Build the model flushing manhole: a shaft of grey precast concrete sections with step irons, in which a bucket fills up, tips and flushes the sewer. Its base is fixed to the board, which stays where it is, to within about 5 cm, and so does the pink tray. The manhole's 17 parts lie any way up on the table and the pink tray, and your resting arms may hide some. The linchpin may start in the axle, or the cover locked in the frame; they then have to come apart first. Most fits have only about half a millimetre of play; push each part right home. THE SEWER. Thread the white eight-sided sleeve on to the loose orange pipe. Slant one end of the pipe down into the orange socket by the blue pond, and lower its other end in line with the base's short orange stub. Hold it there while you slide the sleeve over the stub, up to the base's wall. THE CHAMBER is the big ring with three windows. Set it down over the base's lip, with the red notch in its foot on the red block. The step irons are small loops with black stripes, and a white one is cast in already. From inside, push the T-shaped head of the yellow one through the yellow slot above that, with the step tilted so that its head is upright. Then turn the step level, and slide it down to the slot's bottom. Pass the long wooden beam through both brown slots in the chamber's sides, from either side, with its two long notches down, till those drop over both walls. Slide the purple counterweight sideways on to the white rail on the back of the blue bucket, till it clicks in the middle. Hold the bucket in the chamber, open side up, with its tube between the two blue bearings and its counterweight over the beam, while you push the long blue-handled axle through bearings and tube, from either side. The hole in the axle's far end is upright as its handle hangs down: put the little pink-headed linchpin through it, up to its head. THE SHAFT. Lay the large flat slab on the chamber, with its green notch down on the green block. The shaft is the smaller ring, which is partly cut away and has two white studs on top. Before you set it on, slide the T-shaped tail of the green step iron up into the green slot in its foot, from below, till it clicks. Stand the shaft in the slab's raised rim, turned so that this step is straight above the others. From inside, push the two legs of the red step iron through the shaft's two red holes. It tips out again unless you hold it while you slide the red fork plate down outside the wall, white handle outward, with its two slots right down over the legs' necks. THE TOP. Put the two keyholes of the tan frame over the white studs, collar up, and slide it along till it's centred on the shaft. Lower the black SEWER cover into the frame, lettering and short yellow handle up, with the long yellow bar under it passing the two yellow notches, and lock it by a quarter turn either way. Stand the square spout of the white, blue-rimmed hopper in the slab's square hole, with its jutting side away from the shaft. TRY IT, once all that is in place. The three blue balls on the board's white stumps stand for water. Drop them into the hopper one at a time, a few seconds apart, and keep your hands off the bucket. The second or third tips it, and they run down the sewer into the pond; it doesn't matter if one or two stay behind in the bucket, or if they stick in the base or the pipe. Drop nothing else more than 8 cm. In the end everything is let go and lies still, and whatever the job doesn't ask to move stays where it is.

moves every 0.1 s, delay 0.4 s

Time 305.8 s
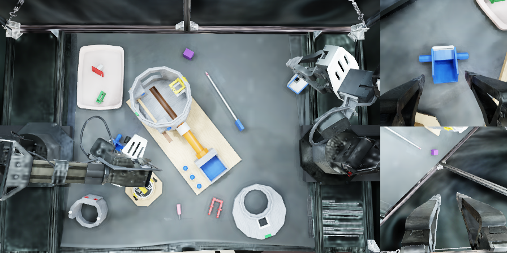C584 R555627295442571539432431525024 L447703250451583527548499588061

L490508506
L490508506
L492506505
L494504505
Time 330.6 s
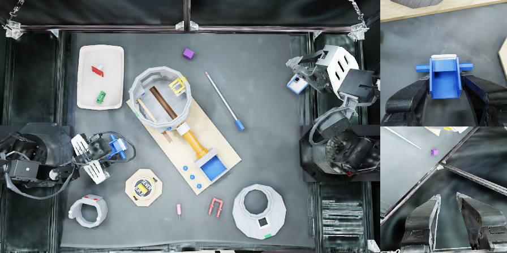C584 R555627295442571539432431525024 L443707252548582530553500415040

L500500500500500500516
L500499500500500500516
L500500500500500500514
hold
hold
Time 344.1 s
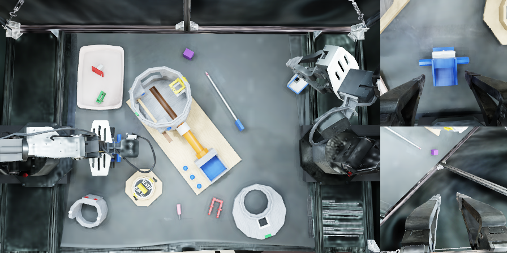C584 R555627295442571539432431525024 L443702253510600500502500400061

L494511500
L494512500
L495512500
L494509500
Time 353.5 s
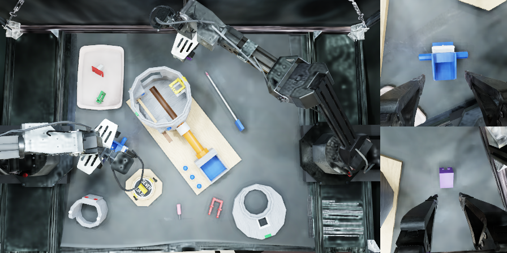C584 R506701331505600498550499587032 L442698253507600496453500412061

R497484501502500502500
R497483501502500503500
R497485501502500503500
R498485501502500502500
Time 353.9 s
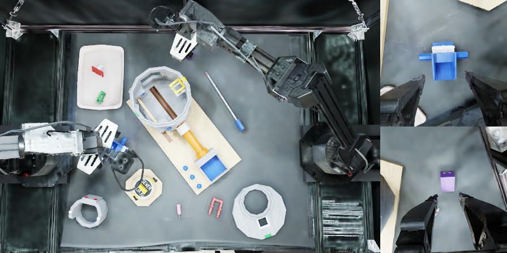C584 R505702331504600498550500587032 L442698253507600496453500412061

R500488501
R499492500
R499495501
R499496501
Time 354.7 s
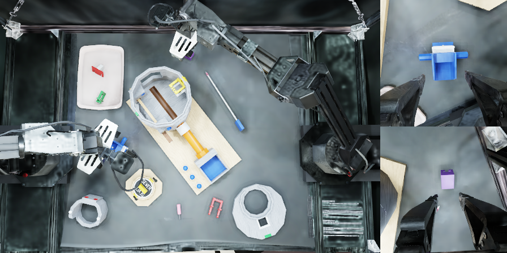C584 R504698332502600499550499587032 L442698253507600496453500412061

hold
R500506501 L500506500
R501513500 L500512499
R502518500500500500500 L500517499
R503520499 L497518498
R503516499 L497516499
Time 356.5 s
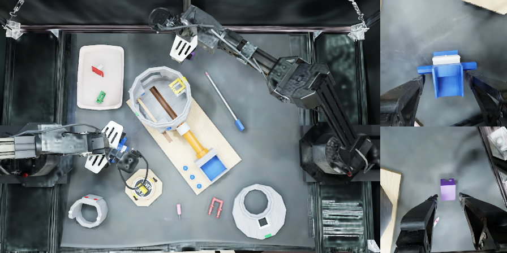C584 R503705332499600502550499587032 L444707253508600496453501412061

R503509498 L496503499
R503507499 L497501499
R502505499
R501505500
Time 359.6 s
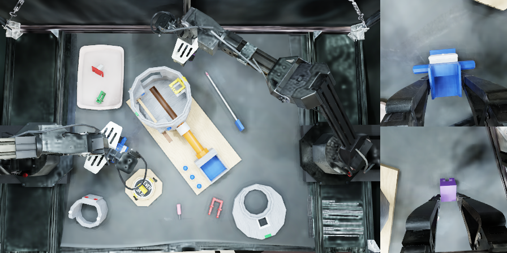C584 R506707330503600498548501587023 L442708253507600496453500412039

R540463483494487498490
R555481477495482492490
R556485477503485491490 L501497500
R552480481510490494490 L501494500
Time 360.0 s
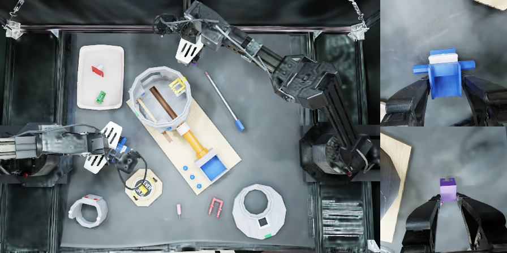C584 R511697324504599486542511590023 L442708253507600496453500412039

R535464492522501504490 L504480494495500501490
R522453500530510511490 L508466489491501502490
R515447502534514519490 L520456471477503502490
R514447501533513522490 L531453458465504501490
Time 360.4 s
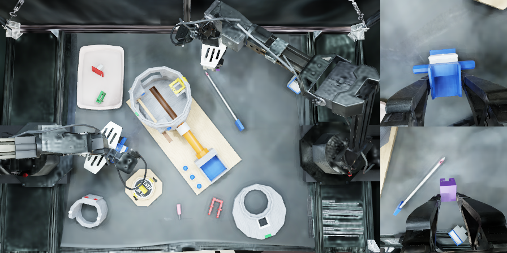C584 R531692318516598486528509596023 L442708253506600496453499412039

R514450497531510525490 L539448454460506496490
R514453492528508527490 L544444457460507491490
R501456470519506520490 L545438464462508486490
R489458451510505512490 L546434470464508482490
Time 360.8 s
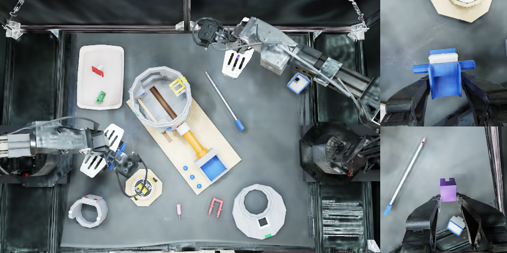C584 R540676318500597522543480588023 L446695243502596472448477418039

R482462436505505504490 L550433482466508479490
R484463432503506500490 L553434490467508478490
R489461440503507501490 L559441505469509478490
R494460447504508502490 L564447515471509478490
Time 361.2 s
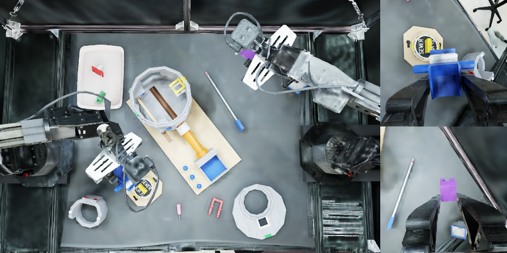C584 R543660309481586547559472576023 L461676229507572431434452442039

R501457448505510504490 L563453528471510476490
R506455445505511506490 L560457536471511473490
R513452443506512508490 L547467536476508475490
R519450443506513510490 L535475533481506478490
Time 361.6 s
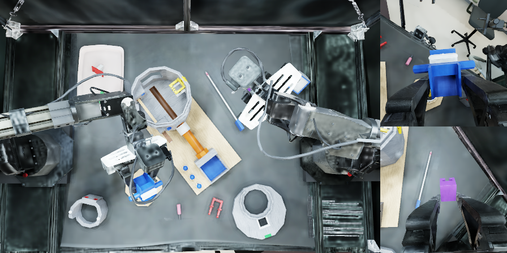C584 R540649286486585551566470569023 L480656228511540409416454470039

R528450447506514511490 L522483522488503484490
R534450450505515512490 L515488515493502489490
R522462455502506506490 L508489509497500493490
R509475459500496499490 L504490506498500496490
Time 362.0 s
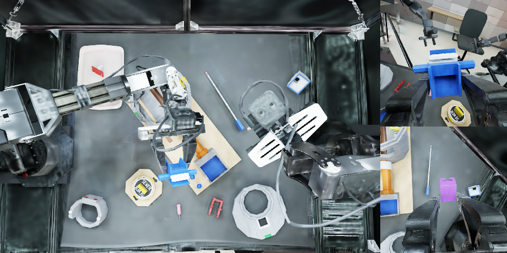C584 R546634266489581558578471556023 L498646238507508401404473491039

R479497469497481489490 L501491505499499496490
R456515476494469481490 L501491504499499497490
R441526484492463481490 L501491504499499497490
R436529488491462483490 L501491504500499497490
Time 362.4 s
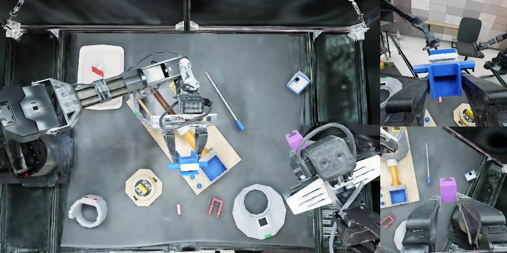C584 R556620250487578561584475549023 L501645241505502400402479495039

R432529491491461486490 L500493503
R429529493491460489490 L500495502
R440520496493470494490 L499496501
R451512498495481498490 L499496500
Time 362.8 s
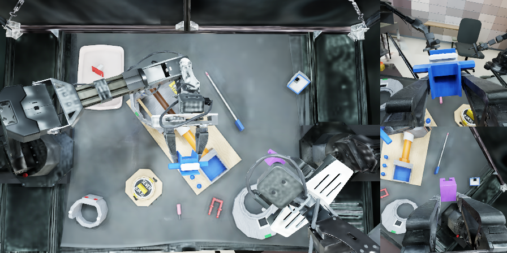C584 R541628243485587546545464582023 L502645241505502400402480495039

R465504497497491501490 L499497500
R474500497499496502490 L499497500
R483498498 L499498500
R489498498
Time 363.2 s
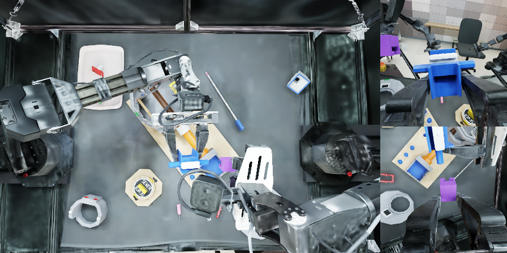C584 R523636242481593530504470595023 L502644242506502400402481494039

R492498499
R493498499
R493498499
R493498499
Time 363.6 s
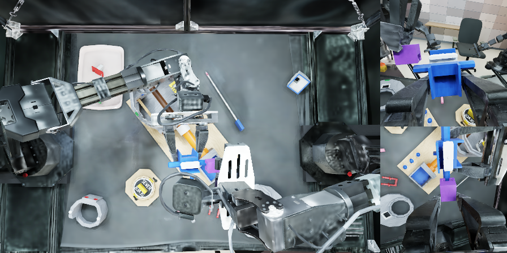C584 R518637242480594528501471596023 L502643242506502400402482494039

R494499499
R496500500
hold
hold
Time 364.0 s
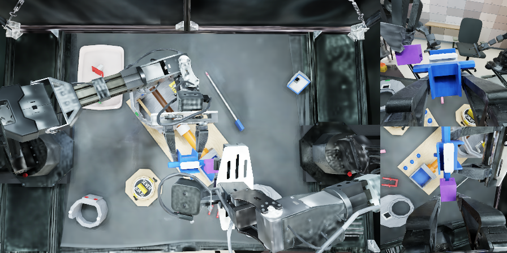C584 R517636242479594528501471596023 L501643242506502400402482494039

hold
hold
R498499500499501499490
R496499501498502499490
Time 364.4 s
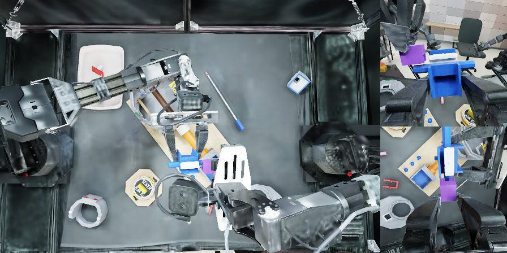C584 R516636242478593528501471596023 L501643242506502400402482494039

R497499501498502499490
hold
hold
hold
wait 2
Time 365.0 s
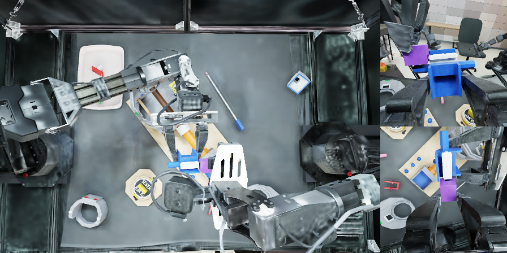C584 R515636242479594528503472596023 L501643242506502400402482494039

R499499500
R498499500
R498500500
R498500501
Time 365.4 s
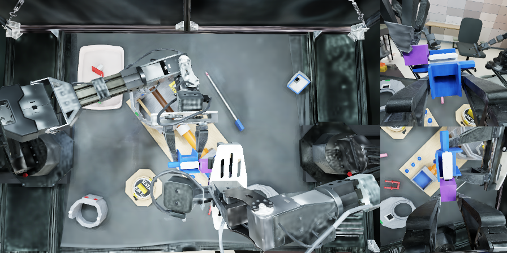C584 R515636242480594527503473596023 L501643242506502400402482494039

R498500500
R498500500
R498500500
R497500500
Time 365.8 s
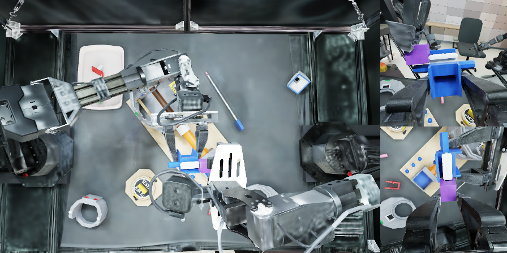C584 R514636242480594527503473596023 L501643242506502400402482494039

R498499500
hold
hold
hold
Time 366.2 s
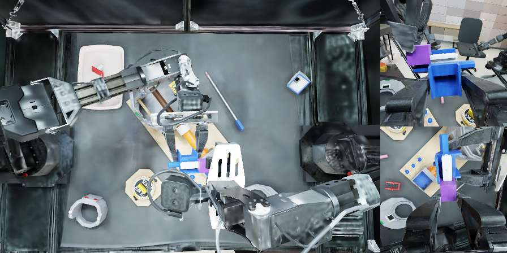C584 R513636242480594527503473596023 L501643242506502400402482494039

hold
R498499499
R496499499
R495499499
R494499499
R494498499
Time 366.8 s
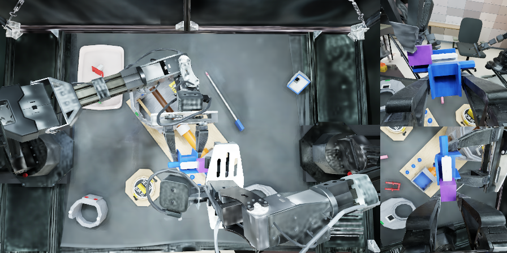C584 R513636242480594527503473596023 L501643242506502400402482494039

R494498499
R494499499
R494498500
R494498499
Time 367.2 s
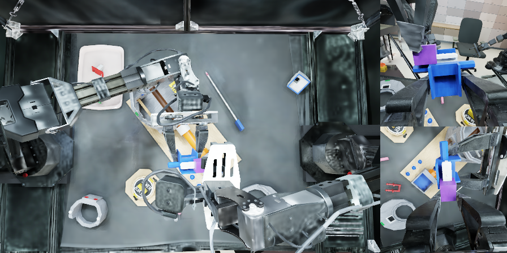C584 R511635242480594527503473596023 L501643242506502400402482494039

R494498499
R493499499
R494498499
R493498499
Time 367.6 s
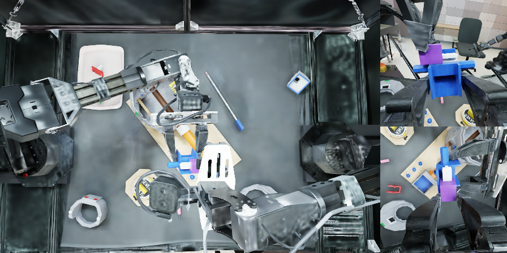C584 R509635242481594527503473596023 L501643242505502400402482495039

R494497499500499500490
R496499500
R498499500
hold
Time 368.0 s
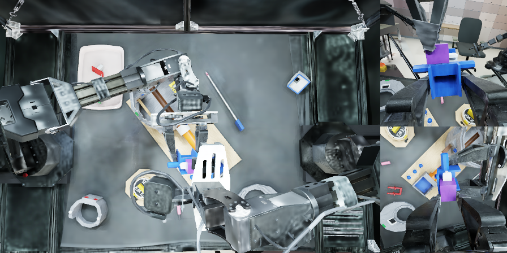C584 R507634242480594527503473596023 L501643242505502400402482494039

hold
hold
hold
hold
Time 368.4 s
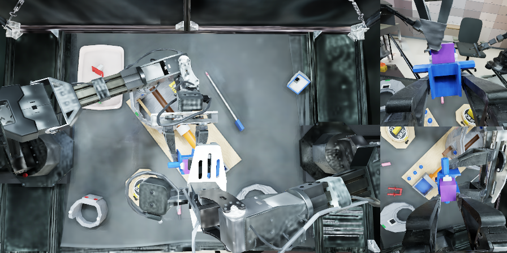C584 R506634242480594527502473596023 L501643242506502400402482494039

hold
R500499499500500500516
R500499500500500500516
R501500499500500500513
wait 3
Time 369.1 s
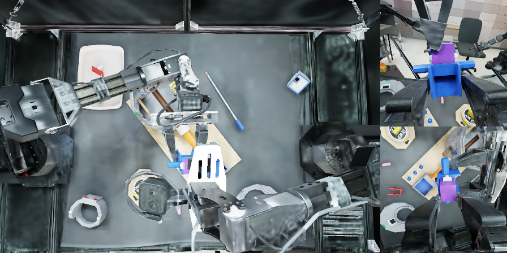C584 R505634241480594527502473596036 L501643242506502400402482494039

hold
R502497498
R504492497
R504483495
R504476492
R504478493
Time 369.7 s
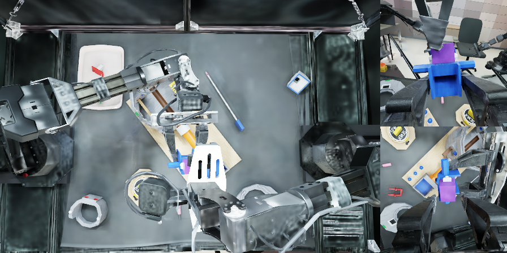C584 R506634242480594527502473596037 L501643242506502400402482494039

R503481494
R501489496
R500495498
R500497498
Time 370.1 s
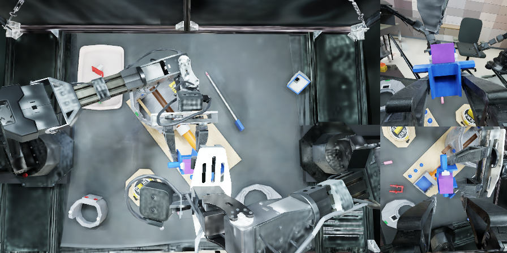C584 R507627240481594527502473596037 L501643242506502400402482494039

R499498499
R499498499
hold
hold
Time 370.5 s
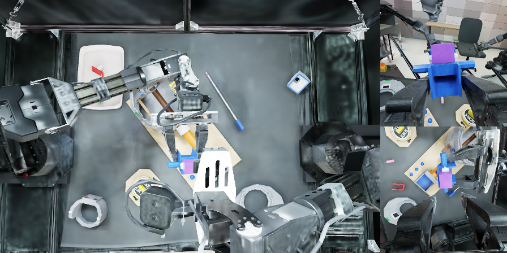C584 R508625239481594527503473596037 L501643242506502400402482494039

hold
hold
hold
hold
